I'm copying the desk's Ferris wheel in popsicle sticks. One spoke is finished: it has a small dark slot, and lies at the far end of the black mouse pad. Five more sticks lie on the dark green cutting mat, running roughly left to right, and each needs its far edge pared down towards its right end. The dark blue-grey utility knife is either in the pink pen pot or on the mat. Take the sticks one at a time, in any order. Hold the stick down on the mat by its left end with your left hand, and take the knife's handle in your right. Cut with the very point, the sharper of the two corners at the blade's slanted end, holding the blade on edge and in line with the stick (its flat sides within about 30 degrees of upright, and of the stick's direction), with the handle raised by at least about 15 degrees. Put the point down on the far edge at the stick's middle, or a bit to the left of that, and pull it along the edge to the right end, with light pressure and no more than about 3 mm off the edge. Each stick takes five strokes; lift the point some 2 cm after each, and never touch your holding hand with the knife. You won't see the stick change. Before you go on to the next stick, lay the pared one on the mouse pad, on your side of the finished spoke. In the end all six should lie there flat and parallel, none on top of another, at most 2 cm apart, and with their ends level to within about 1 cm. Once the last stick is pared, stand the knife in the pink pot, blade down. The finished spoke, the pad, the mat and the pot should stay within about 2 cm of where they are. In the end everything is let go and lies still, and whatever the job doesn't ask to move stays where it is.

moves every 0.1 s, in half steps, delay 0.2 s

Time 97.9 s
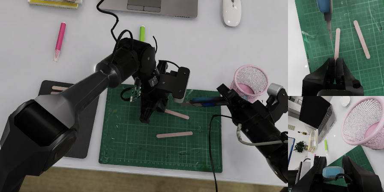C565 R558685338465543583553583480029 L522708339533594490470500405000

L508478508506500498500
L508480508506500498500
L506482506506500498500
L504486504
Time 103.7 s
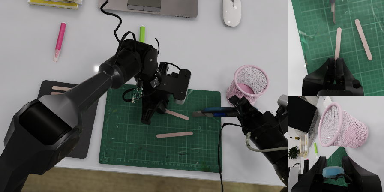C565 R566692333473550582550580468029 L523710339531594489470499405000

R437474527510480501490 L483566481487500511500
R422496544504476502490 L483566481487500511500
R436522543496480502490 L481566481487500511500
R454540534490488503490 L481566481487500511500
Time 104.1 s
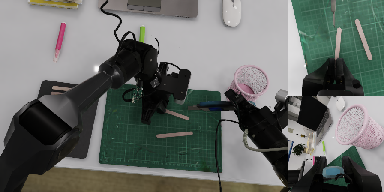C565 R560685336467543584553582478029 L523710339531594489470499405000

R475540521490494503490 L481566481487500511500
R487532513492498502490 L483566481487500511500
R494522508494500502490 L481566481487500511500
R498514506 L481566481487500511500
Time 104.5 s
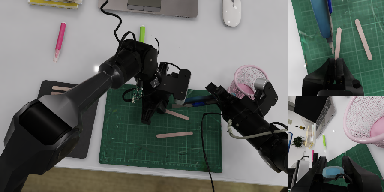C565 R552691341460547579555581480029 L523710339531594489470499405000

R500508504 L483566481487500511500
R500504502 L483566481487500511500
L481566481487500511500
L481566481487500511500
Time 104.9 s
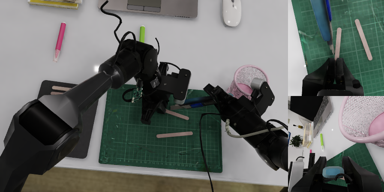C565 R552693341460549577555581478029 L523710339531594489470499405000

L483566481487500511500
L483566481487500511500
L483566481487500511500
L481566481487500511500
L481566481487500511500
L483566481487500511500
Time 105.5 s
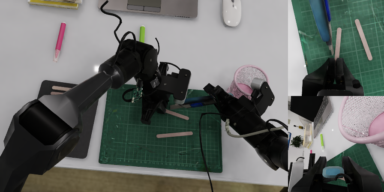C565 R552693342460548578554581478029 L523710339531594489470499405000

R500506500496500500490 L483566481487500511500
R500512500 L481566481487500511500
R500512498 L481566481487500511500
R500510496496500498490 L483566481487500511500
R507508490 L481566481487500511500
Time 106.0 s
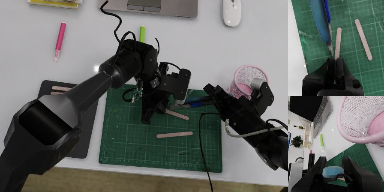C565 R552694342460549578554581477029 L523710339531594489470499405000

R515510481494504498490 L481566481487500511500
R533510472494510498490 L483566481487500511500
R550512463492514498490 L481566481487500511500
R560512461492518496490 L481566481487500511500
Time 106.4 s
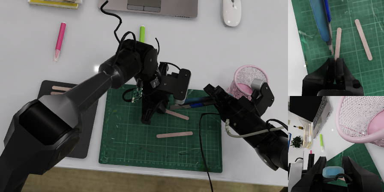C565 R552694341460549578553581476029 L523710339531594489470499405000

R560512461492518496490 L481566481487500511500
R558512461492518496490 L483566481487500511500
R558512463492518498490 L483566481487500511500
R542492468500514496490 L481566481487500511500
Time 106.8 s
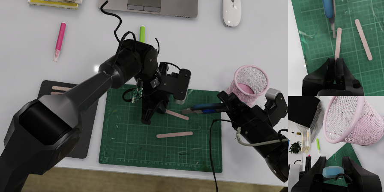C565 R561694336467550580550581470029 L523710339531594489470499405000

R525472473508508496490 L481566481487500511500
R490454491514496495490 L481566481487500511500
R464448508516488497490 L483566481487500511500
R439472527510480497490 L483566481487500511500
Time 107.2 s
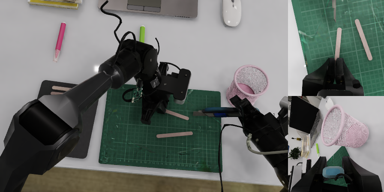C565 R566690333473548584550581469029 L523710339531594489470499405000

R424494546502474500490 L481566481487500511500
R438522543494480498490 L481566481487500511500
R456542534488486499490 L481566481487500511500
R477542519488492499490 L483566481487500511500
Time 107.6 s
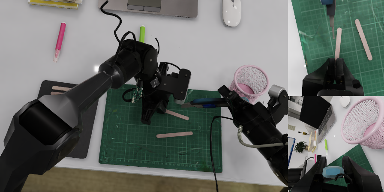C565 R557685338464542583553583481029 L523710339531594489470499405000

R489536511490498499490 L481566481487500511500
R494526506492498498490 L481566481487500511500
R498520504494500498490 L481566481487500511500
R500510502 L481568481487500511500
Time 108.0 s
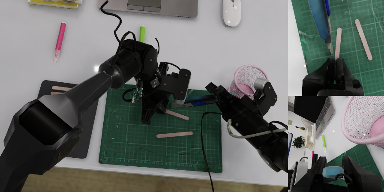C565 R552691341460547579554582479029 L523710339531594489470499405000

R500506500 L481566481487500511500
L481566481487500511500
R502504500 L481566481487500511500
R502504500 L481566481487500511500
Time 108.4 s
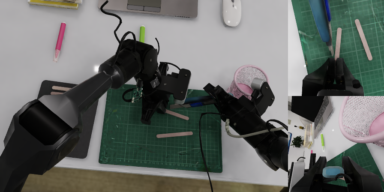C565 R552693342460548578554581478029 L523710339531594489470499405000

R502504500 L481566481487500511500
R502502500 L481566481487500511500
R502502500 L483566481487500511500
L481566481487500511500
L481566481487500511500
